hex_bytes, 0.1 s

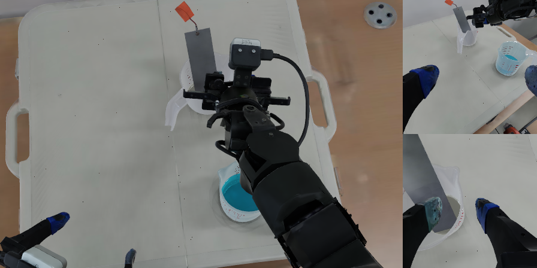R 51 829 433, -5 64 77, 99 11 -3, 35. L -130 687 138, 47 28 84, 88 -6 -47, 93. Camera 913, 0 93 37, 100 0 0

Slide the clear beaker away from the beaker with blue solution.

8767E67418028147FA9DC800800800800800800000
